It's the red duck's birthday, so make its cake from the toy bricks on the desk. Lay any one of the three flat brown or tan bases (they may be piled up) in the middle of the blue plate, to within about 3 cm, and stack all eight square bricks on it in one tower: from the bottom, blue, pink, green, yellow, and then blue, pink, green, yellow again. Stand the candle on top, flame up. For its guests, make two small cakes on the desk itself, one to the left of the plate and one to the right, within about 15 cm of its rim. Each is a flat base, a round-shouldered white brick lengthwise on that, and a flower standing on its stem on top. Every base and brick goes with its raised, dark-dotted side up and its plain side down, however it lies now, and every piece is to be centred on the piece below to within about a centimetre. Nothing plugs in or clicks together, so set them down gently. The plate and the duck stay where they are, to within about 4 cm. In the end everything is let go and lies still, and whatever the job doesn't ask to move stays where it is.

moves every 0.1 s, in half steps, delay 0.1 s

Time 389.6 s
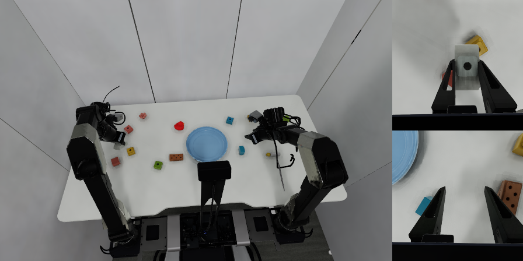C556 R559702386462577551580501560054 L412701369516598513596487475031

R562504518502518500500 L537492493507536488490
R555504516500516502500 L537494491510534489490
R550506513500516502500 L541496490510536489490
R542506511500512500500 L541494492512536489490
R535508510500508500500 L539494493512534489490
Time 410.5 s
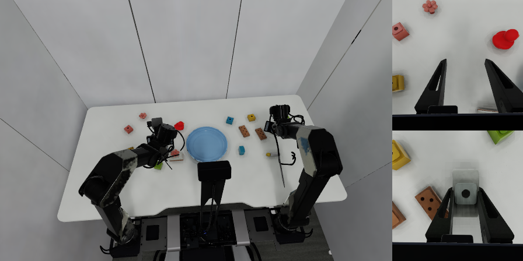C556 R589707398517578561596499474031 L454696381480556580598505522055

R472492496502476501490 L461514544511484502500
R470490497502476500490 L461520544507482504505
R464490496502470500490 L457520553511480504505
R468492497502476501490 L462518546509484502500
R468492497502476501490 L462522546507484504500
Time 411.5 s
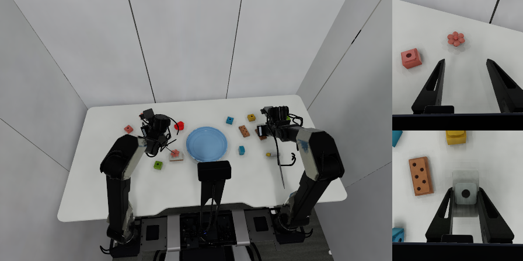C556 R574706396487578562598500520031 L437702403456540580588501548059

R468496497502484500490 L478512528507490502500
R468498497500488500490 L481510523504490501500
R470498497500490500490 L482508521504492501500
R475498498502492500490 L485506516504494501500
R481500498500494500490 L488506511
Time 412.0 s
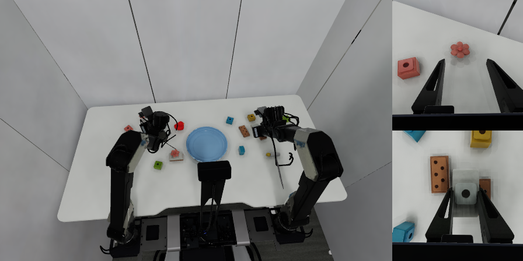C556 R567706395480577561595500531031 L433704409449535579584500554059

R487506497 L490504511
R487510499 L488502511
R487510499 L486500511
R487512499 L488502511
R492506500 L492500508
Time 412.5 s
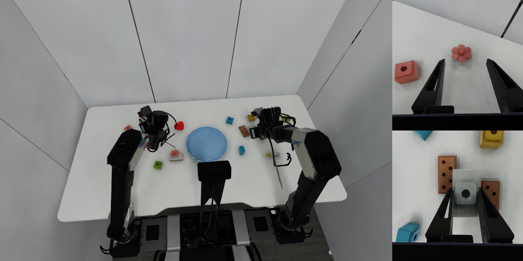C556 R564707395479577560594500533031 L431705412448535578583500555059

R496502499 L495498503
L497498503
L497498503
L496498501
hold
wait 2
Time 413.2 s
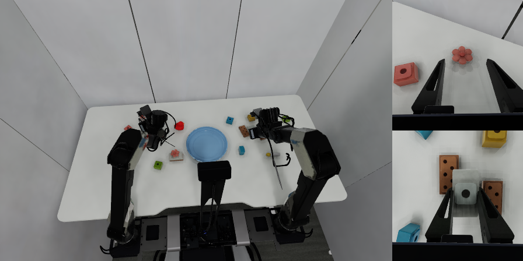C556 R563708394479577560594500534031 L431705412448535578583500556059

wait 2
R487502507 L495506505
R477504514 L489514513500498500500
R466508520 L484522518
R462512523 L483528523
R468516520500498498490 L483526523
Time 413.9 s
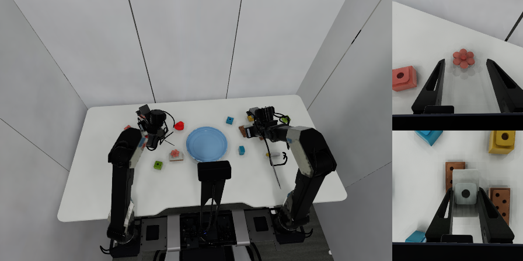C556 R559709397479577560594500533032 L428707415448534578583499556059

R477520514 L483526523
R489520507 L486522520
R497518503 L488520517
R500512500 L491516514
R500508500 L493514512
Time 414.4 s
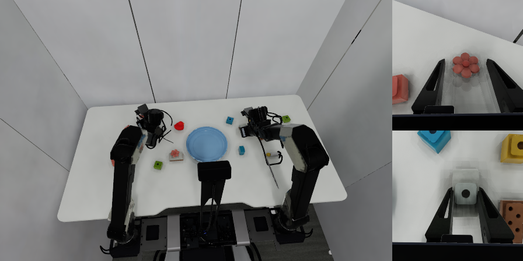C556 R555712399479577560594499534032 L425712420447534578583500556059

R500502500498500500516 L496508507500500500463
R500502500500500500516 L499504502500500500463
R500502500500500500511 L500500500500500500477
L500500500500500500487
L500500500500500500487
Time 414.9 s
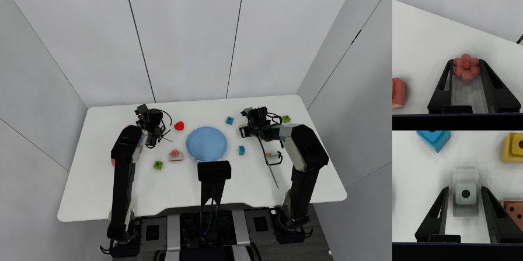C556 R555713400479577560594499534046 L424713421447535578583500556037

L500500500500500500487
hold
R502486493
R505472486
R522454478
R538440477
R558450478504502501509
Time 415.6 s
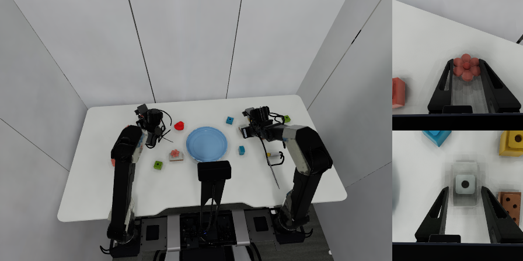C556 R557709396479578559594500534046 L424713421447535578583500556037

R566466482504504501509
R564482483500504502505
R538490489
R533496492
R531502491
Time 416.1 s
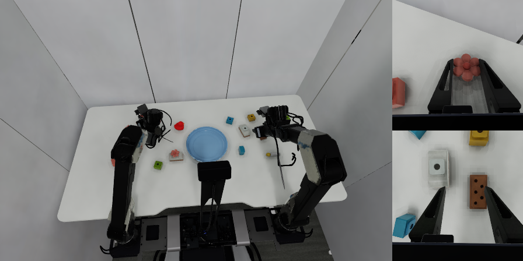C556 R569703393479577560594500533054 L424713421447535578583500556037

R535502492
R529498493
R523498494
R514496497
R508502498
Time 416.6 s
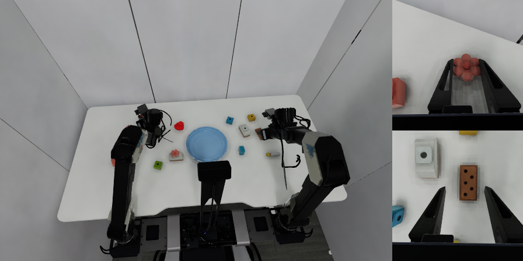C556 R575704391479578559594501533054 L424713421447535578583500556037

R508506498
R510508498
R510510498
R508508498
R506504499
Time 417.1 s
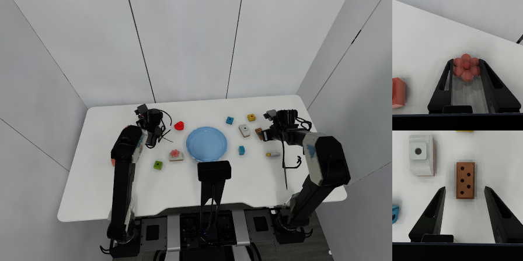C556 R576706390479577560594501533054 L424713421447535578583500556037

hold
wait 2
R500510508
R497520513502502500500
R495532515
R494536516
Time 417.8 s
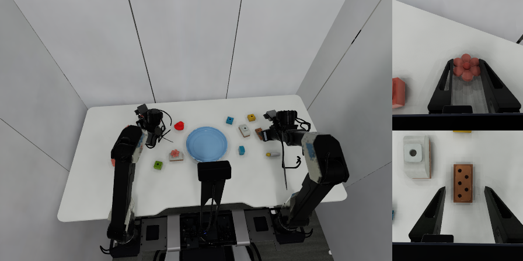C556 R577708392479576561595500532054 L424713421447535578583500556037

R493534514
R493530512
R494522510
R496518507
R497510505500500500464
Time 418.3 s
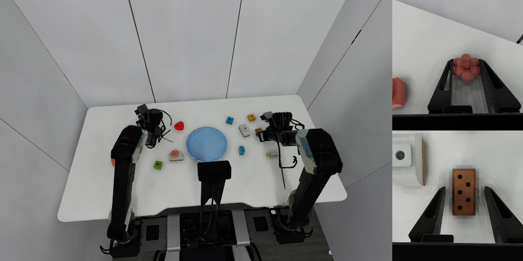C556 R576715396479576561595500532054 L424713421447535578583500556037

R498504500500500500464
R498500500500500500478
R498500499500500500488
R498500500500500500488
R500500500500500500488
R500484498
R500468500
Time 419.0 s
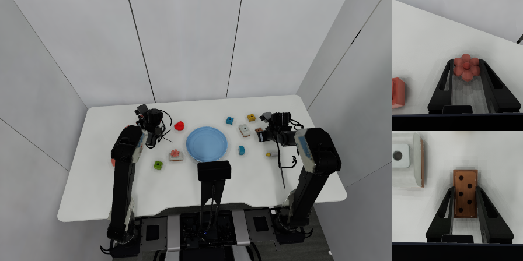C556 R575716396479577561595500532031 L424713421447535578583500556037

R491446498500494500490
R484428500504490501490
R455424494504484501490
R433428485504480499490
R422448482504478499490
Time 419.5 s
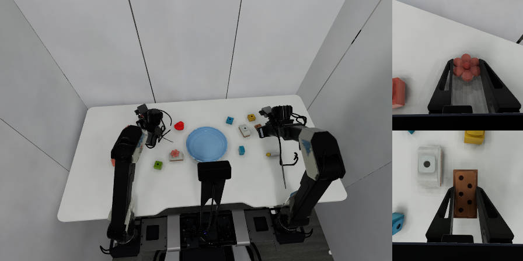C556 R570704394475578558592501539031 L424713421447535578583500556037

R424466481504480501490
R430480482500484500490
R430486482500484500490
R426490483502482501490
R429496480502484500490
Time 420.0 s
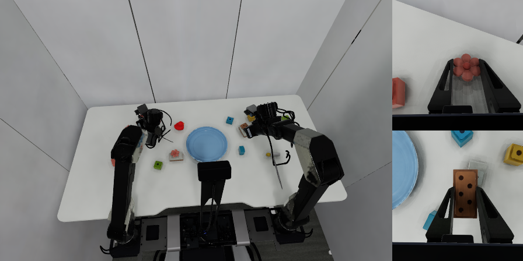C556 R552697390466577554585500553031 L424713421447535578583500556037

R428502482500484500490
R426506481500484500490
R428508482500484500490
R428510482500484500490
R426510485500486500490
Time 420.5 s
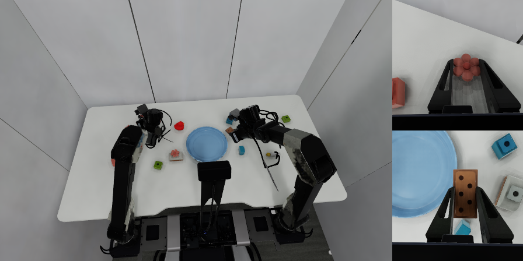C556 R535699385459577549577500564031 L424713421447535578583500556037

R428514482500486500490
R430516482502484500490
R434518483502486500490
R443518487500488500490
R465510492500492502490
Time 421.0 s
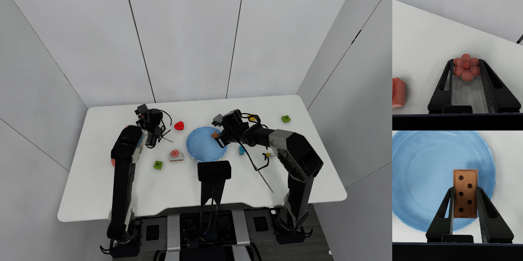C556 R519703380454577544569500572031 L424713421447535578583500556037

R472510494500494502490
R474510494
R474514494500494500490
R476512495
R481506498500496500490
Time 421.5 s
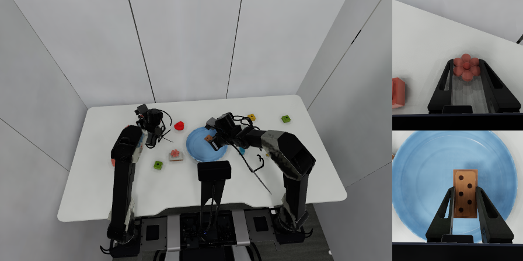C556 R512706379452577542566500575031 L424713421447535578583500556037

R485506497
R489508498
R489512498
R489512498
R493510498
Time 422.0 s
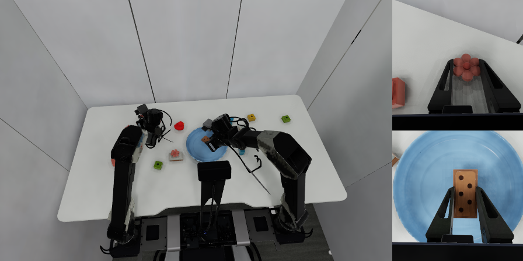C556 R509707378451577541564500576031 L424713421447535578583500556037

R498506499
hold
hold
hold
R498510500
R498522500502500500490
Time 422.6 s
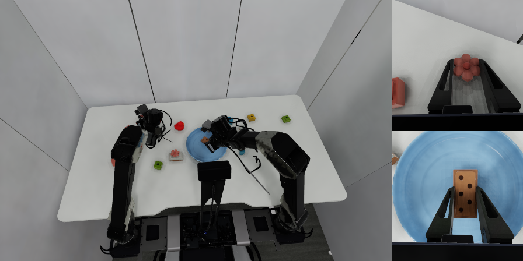C556 R508709378451577541564500577031 L424713421447535578583500556037

R500528500
R501528498
R502520500
R502514500
R500508500
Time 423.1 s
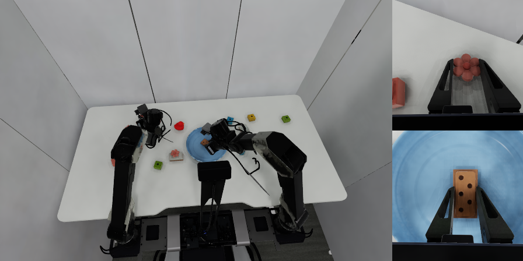C556 R508714378451577542564500576031 L424713421447535578583500556037

hold
R500500500500500500516
R500500500500500500516
R500500500500500500511
hold
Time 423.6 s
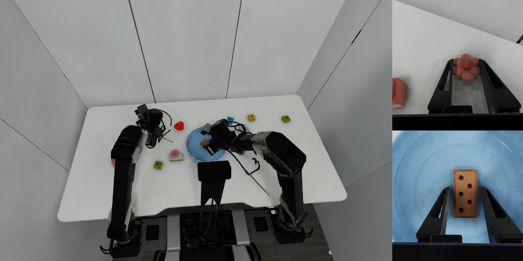C556 R508714378451576542564499576045 L424713421447535578583500556037

hold
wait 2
R505488495
R510474491
R520454499502494501500
R525438509502490501500
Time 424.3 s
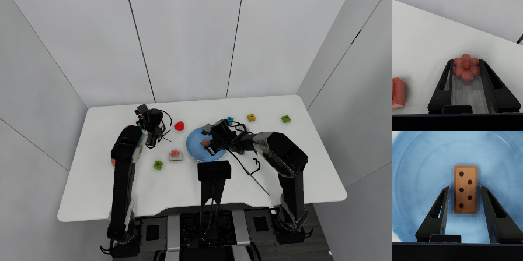C556 R509713377451577541563499577045 L424713421447535578583500556037

R538444532502490501500
R547456549503488503500
R546472547500494502500
R547482550500494500507
R547492552500488500507
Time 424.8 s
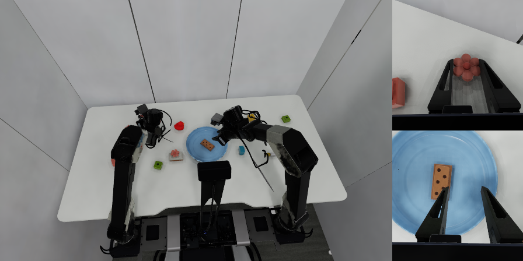C556 R518703384446576536555499584047 L424713421447535578583500556037

R550498556498492500500
R553502557498494500500
R551502560500492500500
R551504558498492500500
R548506556498492500500
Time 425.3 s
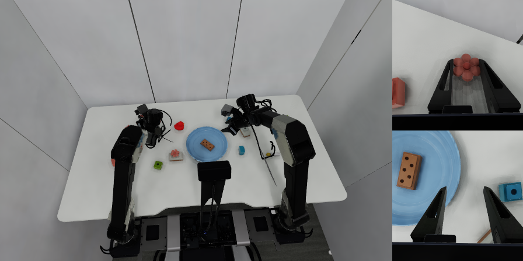C556 R529703396443577529545499589052 L424713421447535578583500556037

R544508553500492500500
R538508546500494500500
R523504527
R520502522499498502500
R520502522500496502500
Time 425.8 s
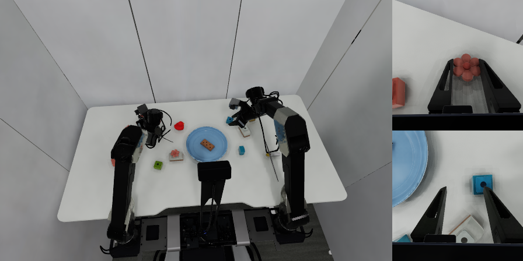C556 R537705406441577525539500592052 L424713421447535578583500556037

R521504526500498500500
R517504521500498500500
R512500516
R511500512500498500500
R511502512
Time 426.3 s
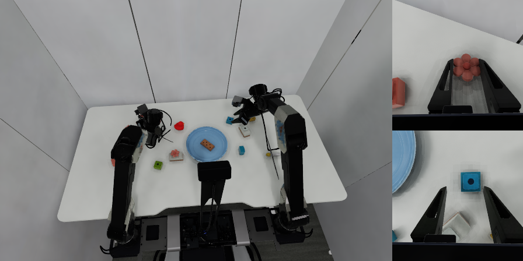C556 R541706410440577524536499593052 L424713421447535578583500556037

R511502514
R513502513
R508500508
R505500503
hold
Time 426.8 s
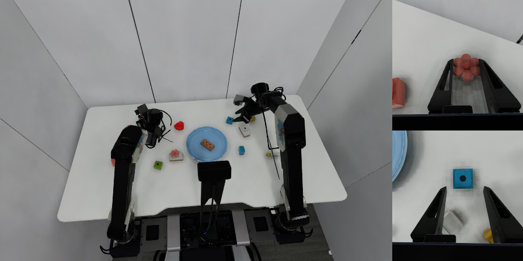C556 R543706413440577523536500593052 L424713421447535578583500556037

hold
R502496501
R500496502
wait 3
R494510501498496500500
R486520501
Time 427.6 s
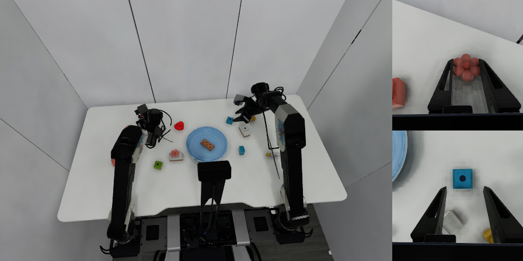C556 R543706413440577523535500594052 L424713421447535578583500556037

R481532505
R479536505
R478534503
R482530502
R486522501
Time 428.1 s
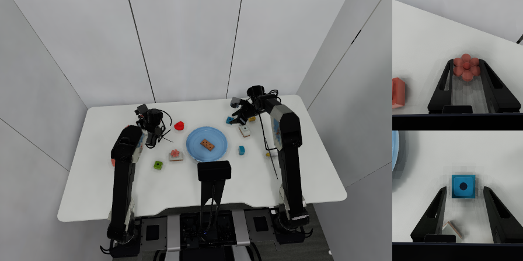C556 R539713414439576522534500594052 L424713421447535578583500556037

R488518501
R492512502500498500467
R496506501500498500467
R498502500500500500480
R498500500500500500488
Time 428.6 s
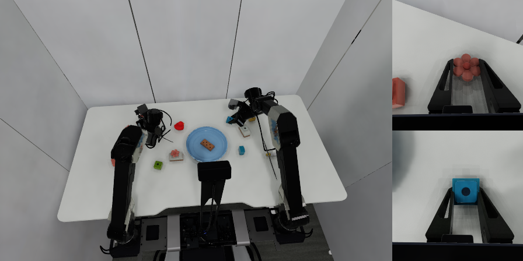C556 R538716415439576521534501594031 L424713421447535578583500556037

R498500499500500500488
R498500499500500500488
R498482499
R498464500
R491446490502508500490
R482434476502514500490
R468442452502514501490
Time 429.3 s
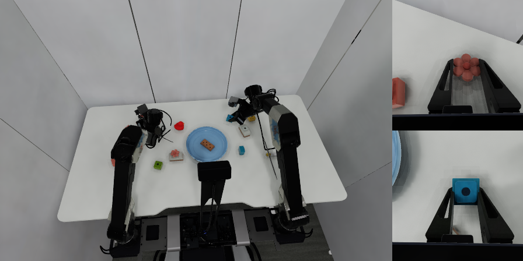C556 R537710413441577523538502592031 L424713421447535578583500556037

R462456443504516501490
R464472435502516500490
R461482433502514500490
R461488431502514500490
R459494430500514500490
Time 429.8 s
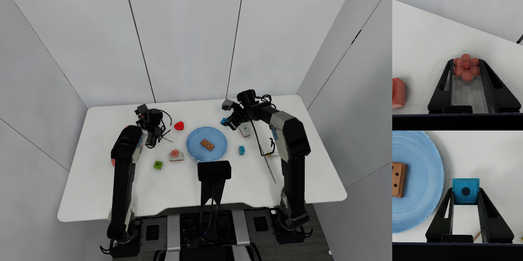C556 R528702400445577533552501585031 L424713421447535578583500556037

R472494453500506502490
R474498453502506501490
R474502451502514500490
R463502439500508500490
R474498459
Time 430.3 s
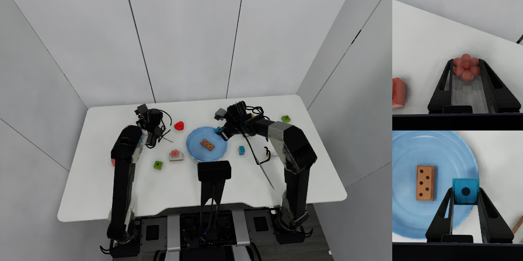C556 R521703388450577539561500579031 L424713421447535578583500556037

R482502467500502502490
R485504473
R483502471502502500490
R486500477
R487498480
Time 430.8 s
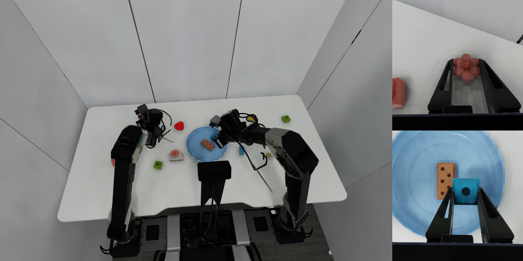C556 R516705380451577540563500577031 L424713421447535578583500556037

R493498487
R496502491
R496506493
R496508493
R496510493
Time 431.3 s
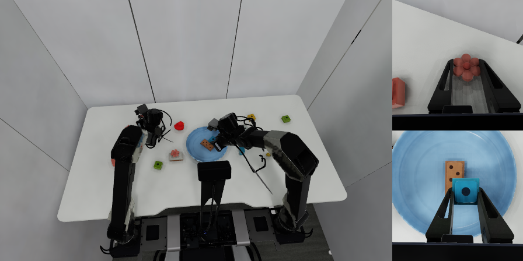C556 R515706378451577540563500577031 L424713421447535578583500556037

R497506495
R499502496
hold
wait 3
R486502503500502502490
R470508505
